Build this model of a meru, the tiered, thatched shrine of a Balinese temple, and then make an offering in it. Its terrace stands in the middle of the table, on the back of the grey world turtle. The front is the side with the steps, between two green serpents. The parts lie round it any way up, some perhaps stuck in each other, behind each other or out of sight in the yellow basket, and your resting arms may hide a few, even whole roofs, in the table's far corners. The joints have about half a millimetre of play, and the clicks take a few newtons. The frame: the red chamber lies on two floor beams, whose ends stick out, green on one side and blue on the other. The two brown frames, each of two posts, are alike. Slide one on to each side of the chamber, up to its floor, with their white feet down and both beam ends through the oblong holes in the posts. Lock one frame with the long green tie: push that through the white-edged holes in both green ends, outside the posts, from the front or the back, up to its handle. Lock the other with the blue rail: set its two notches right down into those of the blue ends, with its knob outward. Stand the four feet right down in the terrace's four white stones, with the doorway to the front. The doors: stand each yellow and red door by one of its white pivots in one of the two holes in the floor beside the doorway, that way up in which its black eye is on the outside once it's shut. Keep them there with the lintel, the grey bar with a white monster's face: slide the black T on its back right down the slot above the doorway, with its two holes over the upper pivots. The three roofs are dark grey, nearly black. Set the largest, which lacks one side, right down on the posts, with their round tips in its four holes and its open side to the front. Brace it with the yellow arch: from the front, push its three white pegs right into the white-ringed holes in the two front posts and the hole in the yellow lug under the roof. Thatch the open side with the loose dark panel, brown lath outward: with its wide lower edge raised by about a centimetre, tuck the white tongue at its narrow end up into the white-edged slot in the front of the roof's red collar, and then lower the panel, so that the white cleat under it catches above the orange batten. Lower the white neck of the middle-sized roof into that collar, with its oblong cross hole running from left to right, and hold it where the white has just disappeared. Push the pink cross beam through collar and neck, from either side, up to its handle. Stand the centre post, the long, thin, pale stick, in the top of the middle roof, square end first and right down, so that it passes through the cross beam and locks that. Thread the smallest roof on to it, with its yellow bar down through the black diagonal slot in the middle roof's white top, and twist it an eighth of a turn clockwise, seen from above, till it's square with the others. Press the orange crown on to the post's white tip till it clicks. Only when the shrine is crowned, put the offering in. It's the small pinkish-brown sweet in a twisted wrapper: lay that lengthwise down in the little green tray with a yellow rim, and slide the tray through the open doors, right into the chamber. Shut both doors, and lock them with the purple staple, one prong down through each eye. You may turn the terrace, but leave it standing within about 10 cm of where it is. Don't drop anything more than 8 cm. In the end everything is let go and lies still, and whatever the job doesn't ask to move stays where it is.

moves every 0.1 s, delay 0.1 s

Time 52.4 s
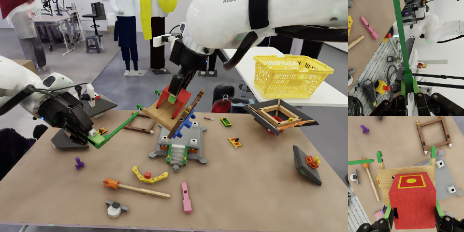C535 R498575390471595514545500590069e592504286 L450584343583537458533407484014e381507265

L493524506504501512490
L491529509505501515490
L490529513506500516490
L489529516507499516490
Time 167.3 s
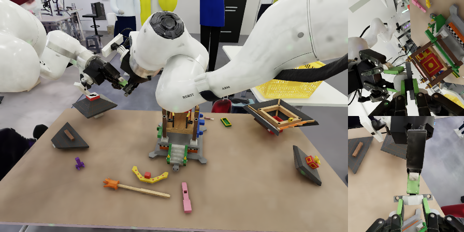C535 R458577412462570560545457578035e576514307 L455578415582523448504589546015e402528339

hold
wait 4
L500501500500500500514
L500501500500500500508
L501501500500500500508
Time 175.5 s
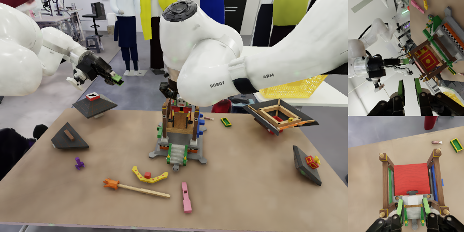C535 R504587400506588547599500488035e587506291 L447576420582523448504589546023e398533344

R499505500
R499504500
R499503500
R499503500
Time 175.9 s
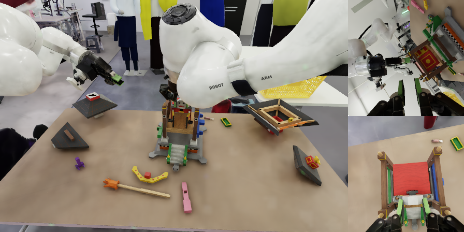C535 R504588400506588547599499487035e587506292 L447576420582523448504589546023e398533344

R499502501
R499502501
hold
R500501502
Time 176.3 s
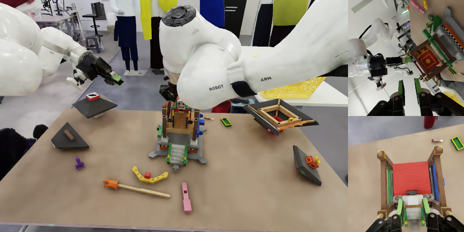C535 R504589400506588547599500487035e587506292 L447576420582523448504589546023e398533344

hold
R499501501
hold
R499502500
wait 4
R500501500
R500502500
R500504500
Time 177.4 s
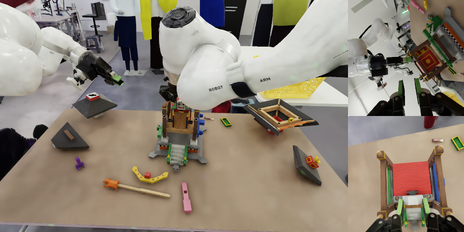C535 R504590400506588547599499487035e587506292 L447576420582523448504589546023e398533344

R500506500500500501490
R500507500
R500506500
R500504500
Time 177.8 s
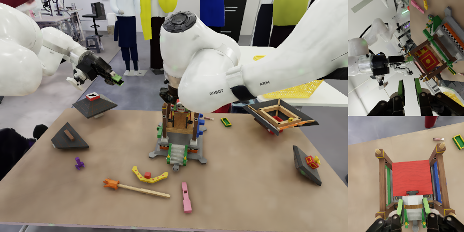C535 R503592400506588547599500487035e586506293 L447576420582523448504589546023e398533344

R500503500
R500502500
hold
hold
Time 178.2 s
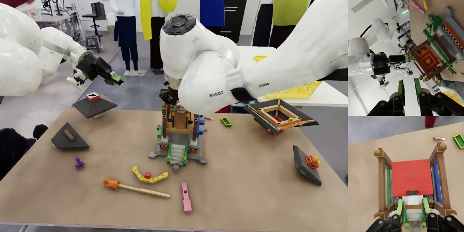C535 R503593400506588547599500487035e586506293 L447576420582523448504589546023e398533344

hold
R501501500500500500514
R501501500500500500514
R500501500500500500514
R500500500500501500507
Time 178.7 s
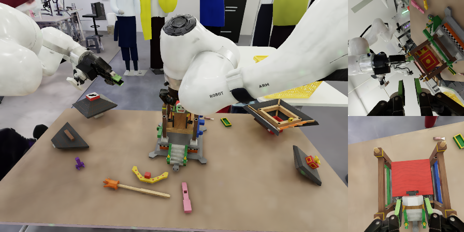C535 R504593400506588547599500487049e586506293 L447576420582523448504589546023e398533344

hold
hold
hold
hold
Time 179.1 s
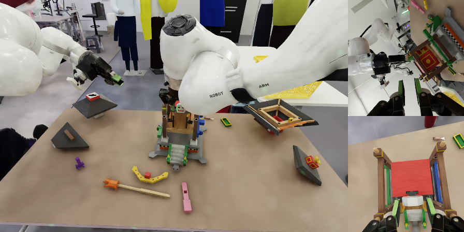C535 R504593400506588547599500487049e586506293 L447576420582523448504589546023e398533344

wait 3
R500498499
R500496499
R499490495
R499485492
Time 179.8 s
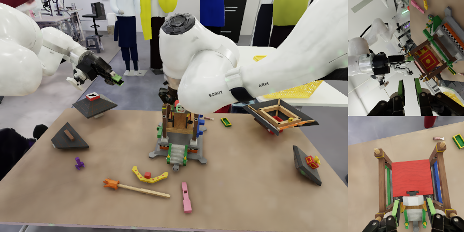C535 R503592400506588547599500486049e587506292 L447576420582523448504589546023e398533344

R499480488
R500479488
R500485491
R501491494
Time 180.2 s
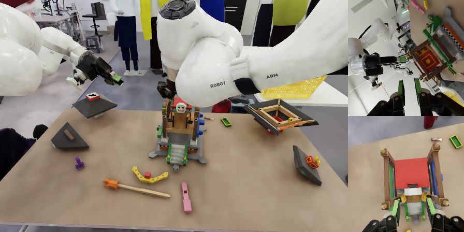C535 R503584396506588547599500486049e588505289 L447576420582523448504589546023e398533344

R501497497
R501499499
hold
hold
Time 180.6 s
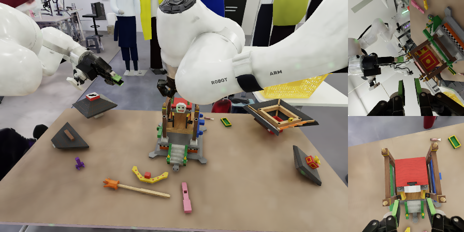C535 R503583395506588547599500486049e589505288 L447576420582523448504589546023e398533344

hold
R506497501499498500476
R511494503498498500476
R522489507497497500480
R529488509496496500490
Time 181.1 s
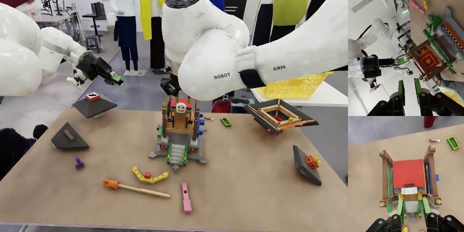C535 R507581397505589545599499489026e590505287 L447576420582523448504589546023e398533344

R522492507497497500500
R522494506497497500500
R524495507496496500500
R535491512495496500500
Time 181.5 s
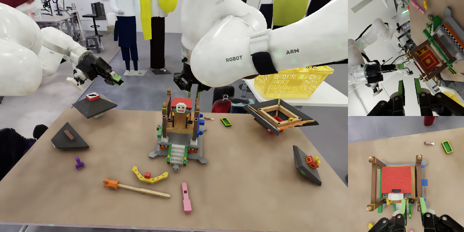C535 R517577401504591541600498494025e593504285 L447576420582523448504589546023e398533344

R534493511496496500500
R531497509495495500500
R531498510495495500500
R533498511495496500500
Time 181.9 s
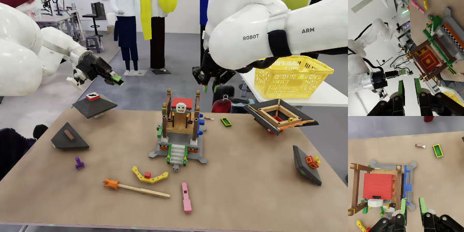C535 R532575406502594534600498501025e597503284 L447576420582523448504589546023e398533344

R531500510496496500500
R527501509496496500500
R528503509496496500500
R529505509496496500500
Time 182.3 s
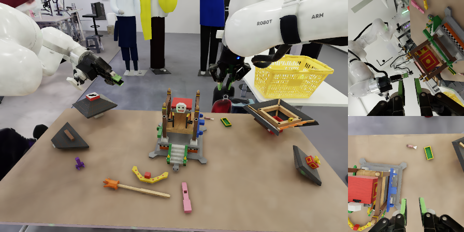C535 R544576409501596529600497507025e598503284 L447576420582523448504589546023e398533344

R532506512496496500500
R531508512495495500500
R530510512495495500500
R532511513495496500500
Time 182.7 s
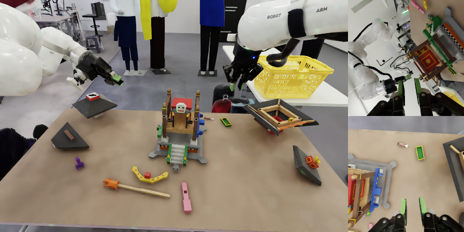C535 R557579414499597522599498513025e599504287 L447576420582523448504589546023e398533344

R518506508498498500500
R516507507498497500500
R521511508497496499500
R534517512495496500500
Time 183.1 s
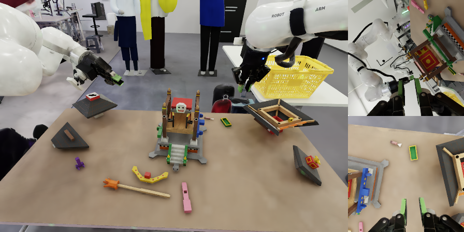C535 R567583417500598518598497518025e599504290 L447576420582523448504589546023e398533344

R519509509497498500500
R516508507498498500500
R521512507497496500500
R529517510496497500500
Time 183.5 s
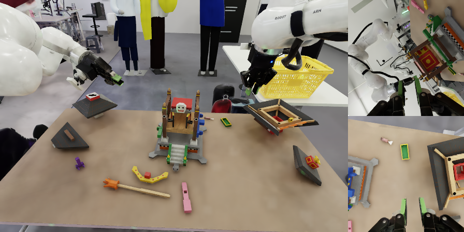C535 R576588421499599513597498523025e599505295 L447576420582523448504589546023e398533344

R526518512496497500500
R522517510497496499500
R526519510497496500500
R527520511497497500500
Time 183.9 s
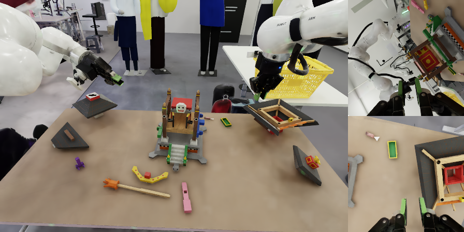C535 R587596425499600508596498528025e599507302 L447576420582523448504589546023e398533344

R525521511496497500500
R523521510497497500500
R515513507498498500500
R511509505499498500500
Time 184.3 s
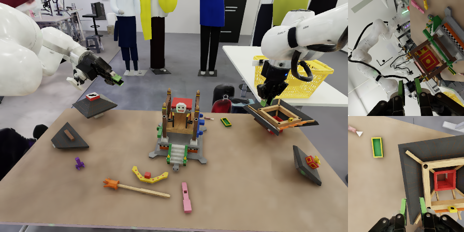C535 R597605428499600503595500531025e598510309 L447576420582523448504589546023e398533344

R509509504
R512512505498499500500
R510510505
R507506504499499500500
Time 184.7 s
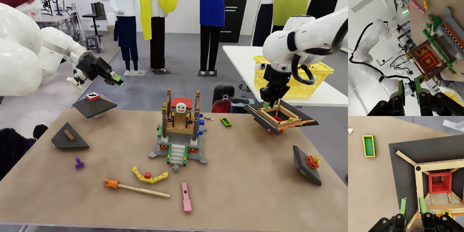C535 R600609430500600501594500533025e599511312 L447576420582523448504589546023e398533344

R506505502
R505504503
R504505503500499500500
R505506503
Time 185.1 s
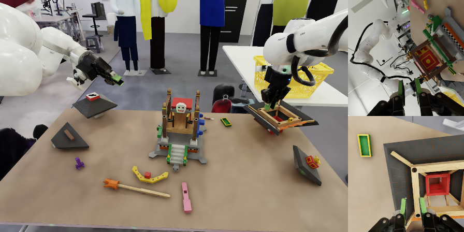C535 R602610430500600500594500534025e599512314 L447576420582523448504589546023e398533344

R506506503499499500500
R504504503
R501501502
hold
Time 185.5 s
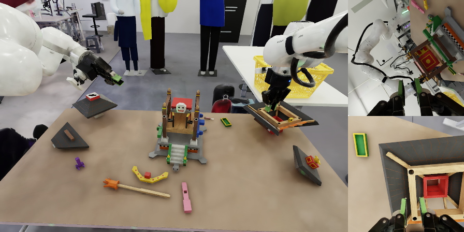C535 R604612431500600499594500535025e599513316 L447576420582523448504589546023e398533344

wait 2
R500503500
R500506500
R501513500
R501515501
R501514501
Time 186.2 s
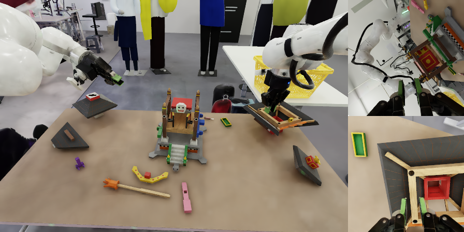C535 R604616431500600499594500535025e598514316 L447576420582523448504589546023e398533344

R500509501
R500507501
R500508501
R500509502
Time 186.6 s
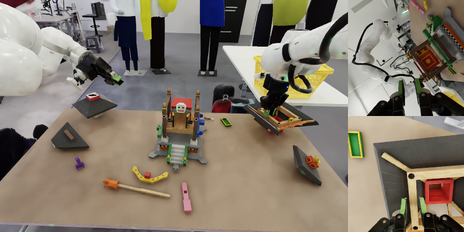C535 R604619431500600499594500535025e598514317 L447576420582523448504589546023e398533344

R500509501
R500506501
R500504501
R500503501
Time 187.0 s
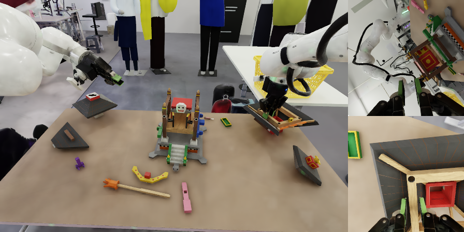C535 R604622431500600499594500535025e598515318 L447576420582523448504589546023e398533344

R500503501
R500502501
R500501501501500501475
R500501501501500501475
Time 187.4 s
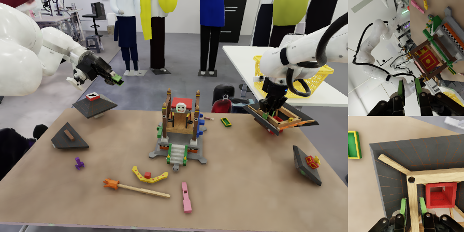C535 R604622431500600499594500535024e598515319 L447576420582523448504589546023e398533344

R500501500500500500478
R500500500500500500485
R500500500500500500485
R500500500500500500485
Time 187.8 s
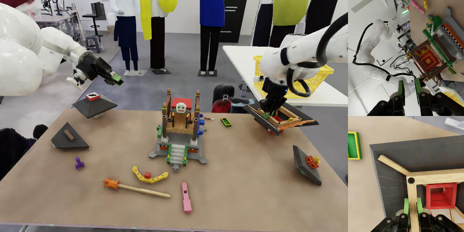C535 R604622431499600500594501535015e598515319 L447576420582523448504589546023e398533344

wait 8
R500497500 L502499499502500500540
R500494500 L504497498504501500540
R500488500 L508493496509502500540
R500482500 L510490495512503500540
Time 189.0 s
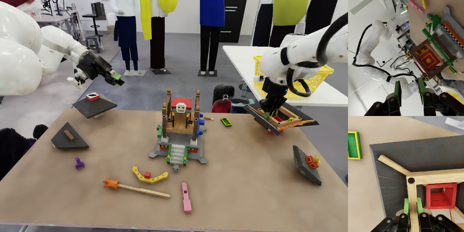C535 R603621431499600500594501535015e598514318 L448574419581526448506585552044e399531342

R497477498499501503490 L512489493514503500538
R493475497498501506490 L513489492515504500529
R486472495496501511490 L513490493515503500520
R481471493495501514490 L512490494514503500510
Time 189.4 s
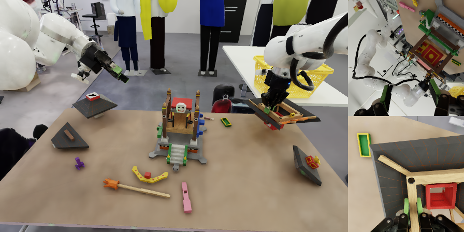C535 R600612430491600497594510533015e600513316 L454569417579537450509572568081e401525336

R479472492495502516490 L511490494514503499500
R481473493495502516490 L512489493515504499500
R480472492495501517490 L514488493516504500500
R478470493495501517490 L514488492515503500500
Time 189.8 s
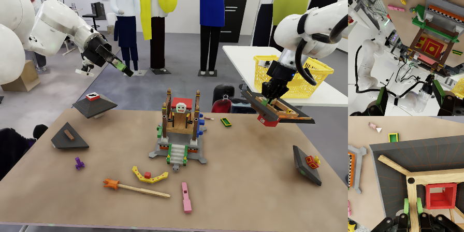C535 R592601426468594489589534529015e602513315 L459564414576547455514555582082e403519328

R477470493495502517490 L513489493515503500500
R477471493494502517490 L512490493515504499500
R478471493494502517490 L513489494516504500500
R479471493494502517490 L514488493515503499500
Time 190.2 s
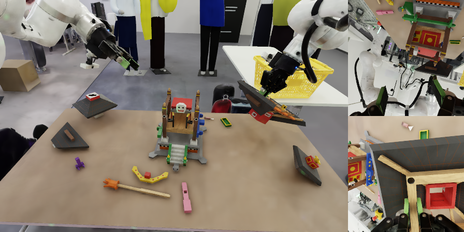C535 R582590422445582483579557522015e604513316 L464559412574555463520535591082e404514319

R479472493495502517490 L514488493515503499500
R479472493495502516490 L513489493515504499500
R479472493495502516490 L513489494516504500500
R478470492495502517490 L514489493515503500500
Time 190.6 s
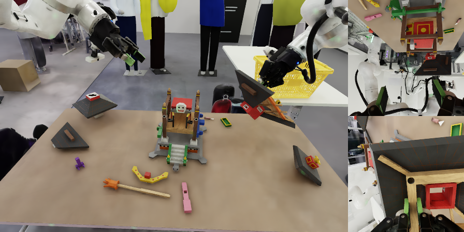C535 R574580419429568480566574516015e605513316 L469554410574561471525516596082e403510312

R478470492494502518490 L513489493515503500500
R479470491494502517490 L512490494514503499500
R479471492495502516490 L512489494514503499500
R479471493495502516490 L513489493515503500500
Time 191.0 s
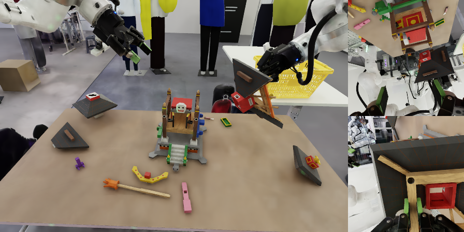C535 R564567415413544477544590506015e607513316 L475548407573566482531492595082e401507302

R479470491495502517490 L513488493516503500500
R479470491495502517490 L514488494516503500500
R479469491494503517490 L513489494515504499500
R478469491494503518490 L514488493515504499500
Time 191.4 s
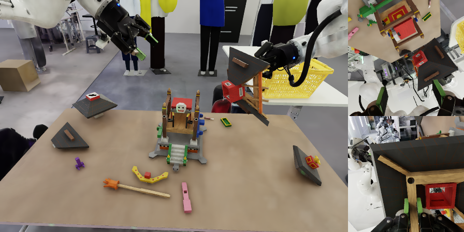C535 R555556412405520477522598497015e607512314 L481543404573569494536470589082e399505294

R479469491494503518490 L513488494515503499500
R479469491494502518490 L513488494515503500500
R480469491495502517490 L513488493515503500500
R481471492495502516490 L513488494516503499500
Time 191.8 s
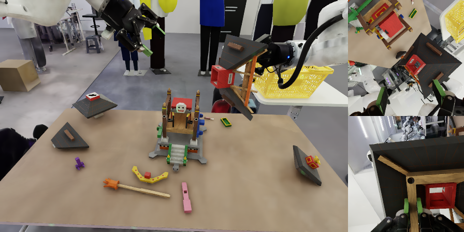C535 R546544408402494479496599488015e606510310 L487537402573568505540451578082e397504287

R481471492495503516490 L513488493516503499500
R479469491495503517490 L513489493515504499500
R479469491494503518490 L514488494515504500500
R480469491494502518490 L513488495515503500500
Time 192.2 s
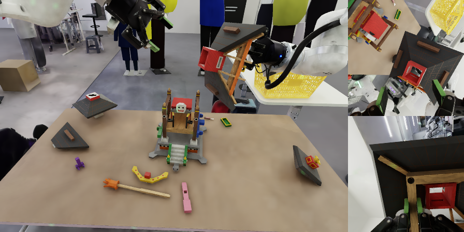C535 R538533404406470484473594481015e604509306 L492532400575565516544435562082e394504281

R489481495497502511490 L508493496509501500500
R491483496497502509490 L507493495508502499500
R492481497497502510490 L508492497511503499500
R491483496497501509490 L509491496508501499500
